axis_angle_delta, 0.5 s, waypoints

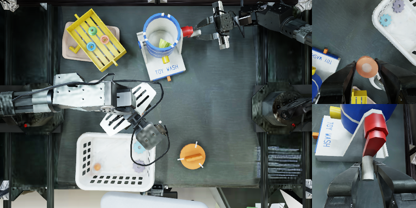R 269 -131 107, -10 86 -50, 95 24 22, 17. L -10 63 261, -20 -19 -96, -68 73 0, 31. Camera 8 16 870, 1 -1 -100, 0 -100 1

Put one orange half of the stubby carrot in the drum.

right position: -0.2 0.1 -0.1; rotation: -0.70 0.33 0.63 0.6; gripper: 0.0
left position: 16.3 -5.5 2.8; rotation: 0.10 -0.10 0.99 39.6; gripper: 0.0
